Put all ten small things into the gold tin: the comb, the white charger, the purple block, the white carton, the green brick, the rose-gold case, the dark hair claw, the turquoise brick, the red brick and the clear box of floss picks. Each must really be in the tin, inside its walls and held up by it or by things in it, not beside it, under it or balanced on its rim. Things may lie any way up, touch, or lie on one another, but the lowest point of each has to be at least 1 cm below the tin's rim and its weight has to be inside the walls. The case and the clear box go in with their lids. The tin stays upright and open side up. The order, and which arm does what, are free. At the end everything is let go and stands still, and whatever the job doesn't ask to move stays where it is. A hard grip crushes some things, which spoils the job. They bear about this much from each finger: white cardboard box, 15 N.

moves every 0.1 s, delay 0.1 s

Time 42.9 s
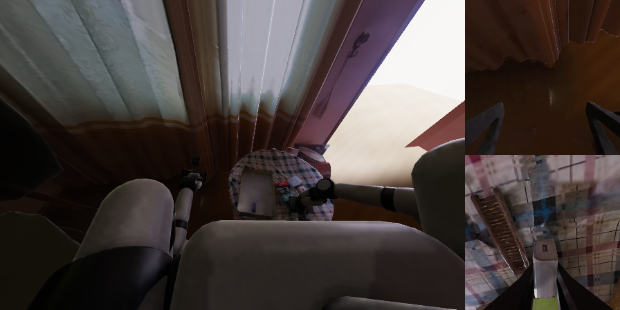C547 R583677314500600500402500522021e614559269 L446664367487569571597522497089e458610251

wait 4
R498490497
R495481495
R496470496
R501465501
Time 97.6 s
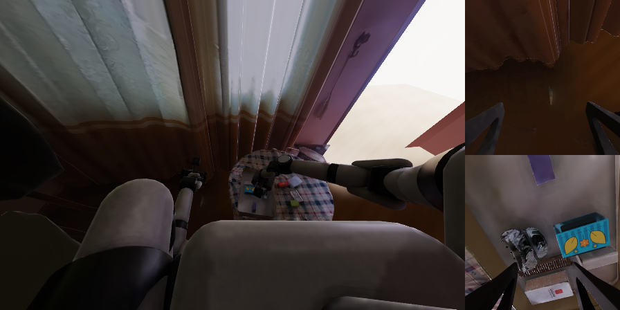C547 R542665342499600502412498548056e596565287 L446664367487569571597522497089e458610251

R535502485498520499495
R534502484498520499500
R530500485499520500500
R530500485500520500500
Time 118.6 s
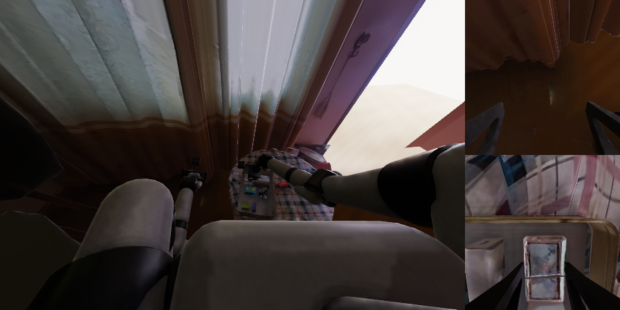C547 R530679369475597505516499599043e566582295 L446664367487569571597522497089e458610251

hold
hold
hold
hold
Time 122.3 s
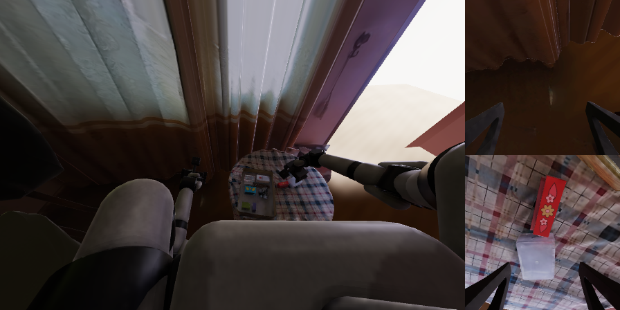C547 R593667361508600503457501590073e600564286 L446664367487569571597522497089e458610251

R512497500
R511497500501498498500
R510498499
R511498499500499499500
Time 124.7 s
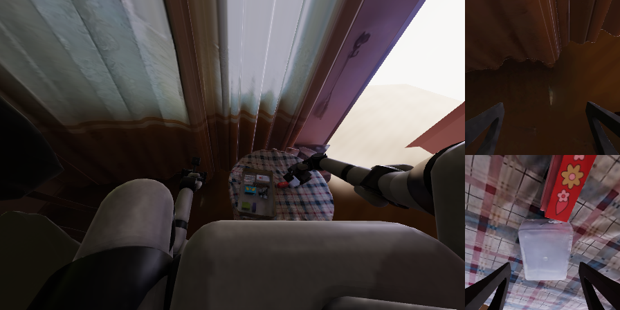C547 R601674362511599505455500589073e595569289 L446664367487569571597522497089e458610251

R496507498
R496507498
R496508498500500500500
R496510498
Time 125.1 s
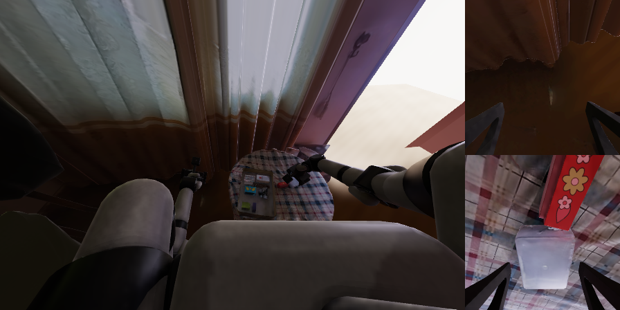C547 R601677362511599505454500589073e592571290 L446664367487569571597522497089e458610251

R496510497
R497506497500500501495
R496503498500500501495
R497502498499500501492
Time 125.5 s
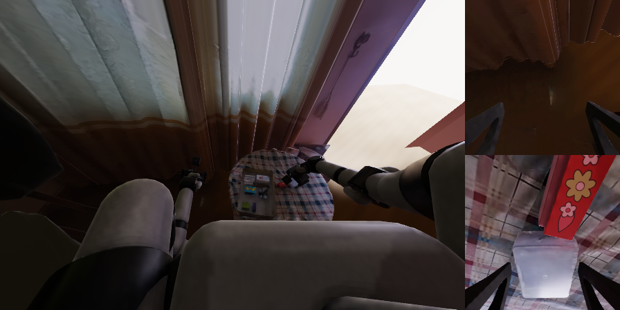C547 R601679362512599506455500589070e590572290 L446664367487569571597522497089e458610251

R497502498499500501492
R497502498499500500492
R497501497499500500492
R498501498500500500492
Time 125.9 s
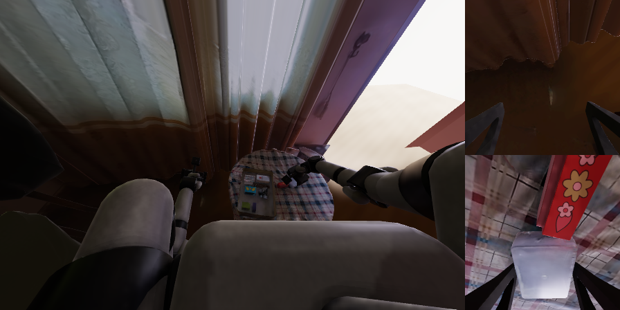C547 R600679362511599505455500589057e590572291 L446664367487569571597522497089e458610251

R500500499500500500492
R500499500500500500492
R500500499500500500495
R500500499500500500495
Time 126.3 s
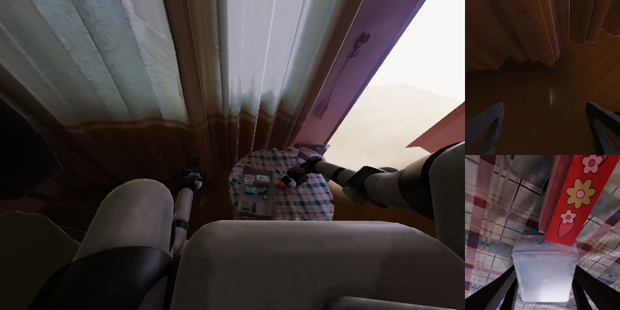C547 R600680361511599505455500589053e590572290 L446664367487569571597522497089e458610251

R500499500500500500506
R500499500
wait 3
R500482500
R500464500
R502451500500503499500
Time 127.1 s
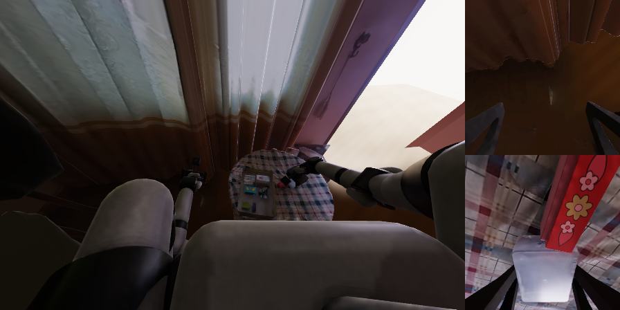C547 R596677358509600503454501589053e595569288 L446664367487569571597522497089e458610251

R507443505502507498500
R497457496501507498500
R487472488501507499500
R480486482500508499500
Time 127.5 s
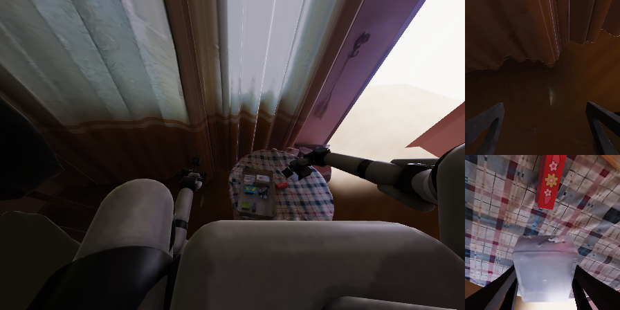C547 R596661359511599505462499592053e604560283 L446664367487569571597522497089e458610251

R475491481500508500500
R474494482500508500500
R475496481500508500500
R475497481499508500500
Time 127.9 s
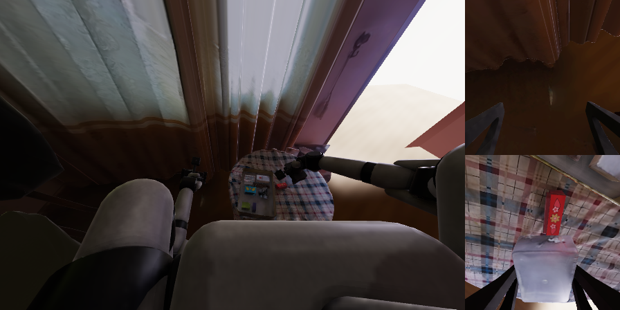C547 R585659351511599504473499596053e607557280 L446664367487569571597522497089e458610251

R474497480499508500500
R473498480499508500500
R471498480500508500500
R471498481500508500500
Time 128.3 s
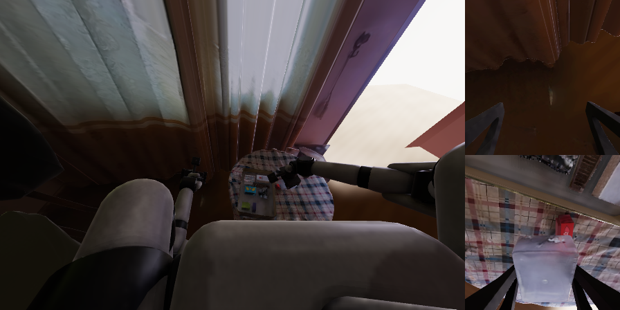C547 R575658343513599503485499599053e607559279 L446664367487569571597522497089e458610251

R468498481500507501500
R468498482500507501500
R469498481500507501500
R468498481500507501500
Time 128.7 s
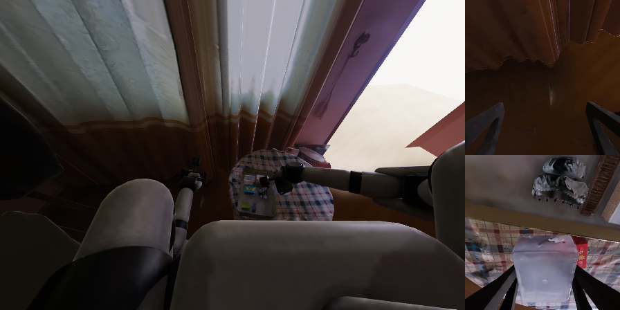C547 R564658335513599501497500600053e605562280 L446664367487569571597522497089e458610251

R468498482500507501500
R468498482500507501500
R467498482501507501500
R467498481501507501500
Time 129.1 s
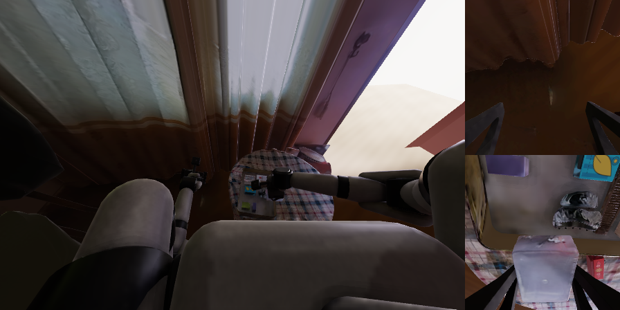C547 R553658327513599499508500600053e601568281 L446664367487569571597522497089e458610251

R467498481500507501500
R479511490500504501500
R490524498
R500530502
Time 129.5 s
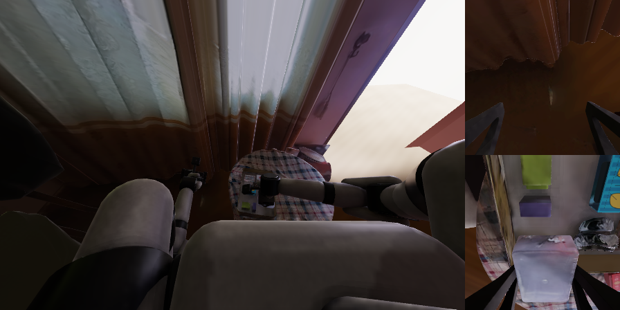C547 R542661320511599497516501599053e595575281 L446664367487569571597522497089e458610251

R503525503
R499518505
R497509506
R500507506
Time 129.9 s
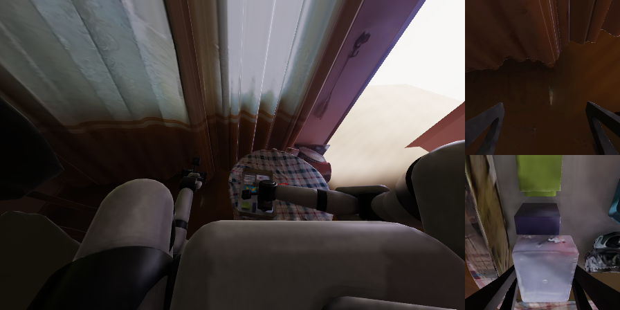C547 R543671319511599496516502599053e593581279 L446664367487569571597522497089e458610251

R500507506
R500508506
R500508504
R500506506
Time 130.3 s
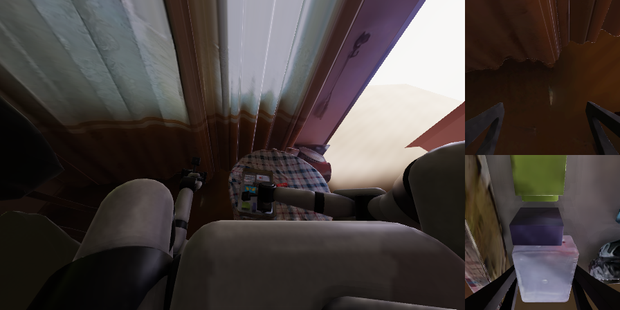C547 R543675319511599496516502599053e591583278 L446664367487569571597522497089e458610251

R500505506
R500505506
R500505506
R500502506
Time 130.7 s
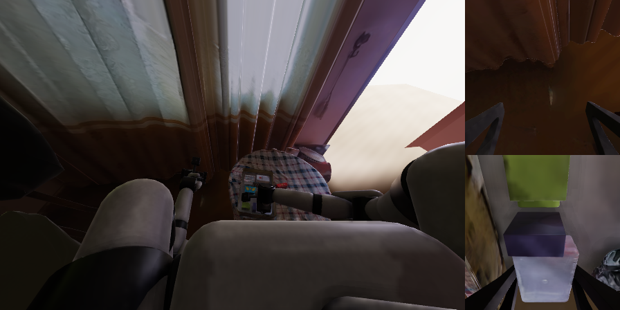C547 R543678320511599496516502599053e590584278 L446664367487569571597522497089e458610251

R500499505
R500498506
R500498506e498495505
R500498505
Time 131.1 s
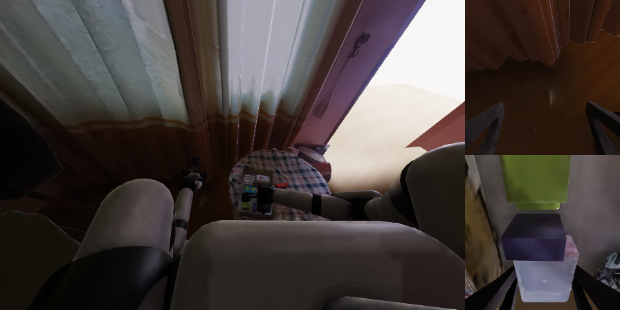C547 R543678320511599496516502599053e590584278 L446664367487569571597522497089e458610251

R500498504
R500499502
R500499502
hold
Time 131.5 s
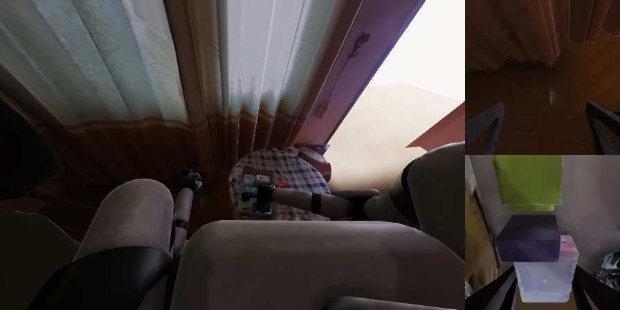C547 R543678320511599497516501599053e590584278 L446664367487569571597522497089e458610251

hold
hold
hold
hold
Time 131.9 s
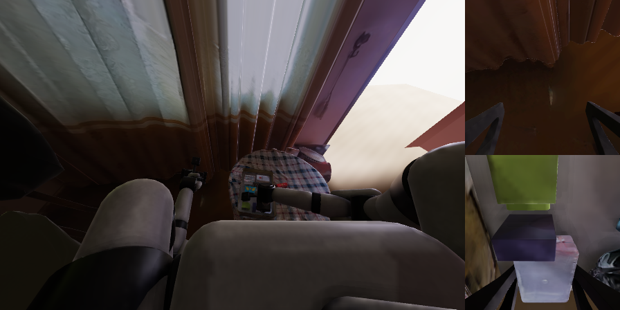C547 R543678321511599498516500599053e590584279 L446664367487569571597522497089e458610251

hold
R500499499500500500514
R500499499500500500508
R500498499
R500498500
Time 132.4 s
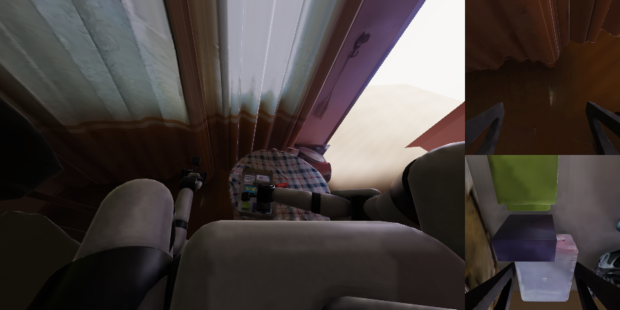C547 R543678321511599498516500599062e590583279 L446664367487569571597522497089e458610251

R500486500
R501474500
R500466501
R503466501
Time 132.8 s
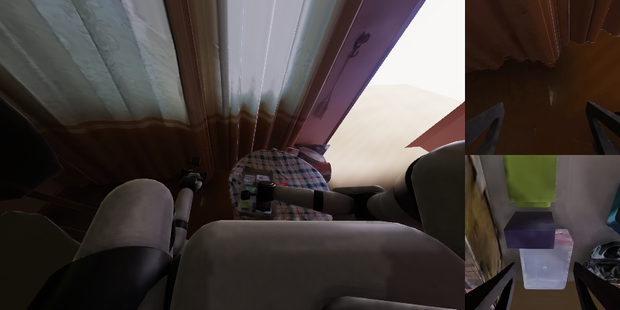C547 R542671322511599499515499599061e592580280 L446664367487569571597522497089e458610251

R514480509500498500495
R524492519500495501495
R533499524500494501492
R535499526500495501492
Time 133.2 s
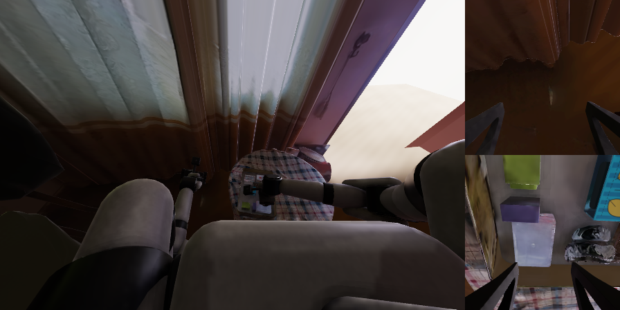C547 R546666326509600500509499600055e596574281 L446664367487569571597522497089e458610251

R532498526499495502492
R532498525499494502495
R532498525500494501500
R533498524500494501500
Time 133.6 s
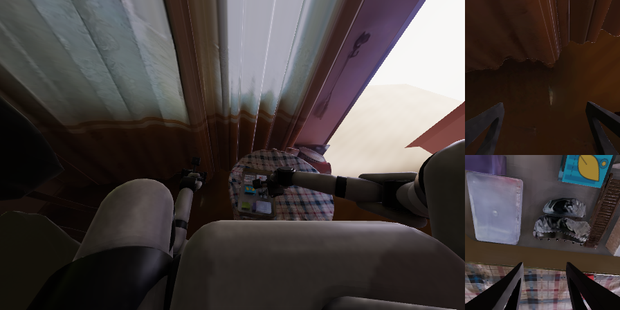C547 R557666336505600501499499600045e601569281 L446664367487569571597522497089e458610251

R531498525499494501500
R532498525499494501500
R529498524500495501500
R525498519500496501500
